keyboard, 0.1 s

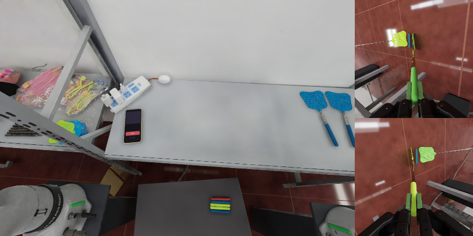R 233 990 -523, -63 78 5, -77 -63 14, 12. L -436 976 -472, 64 77 -2, -77 63 12, 12. Camera 659, -3 90 43, 100 3 0

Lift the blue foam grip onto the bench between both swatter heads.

R> a2 f2 x12 L> d1 f2 x11
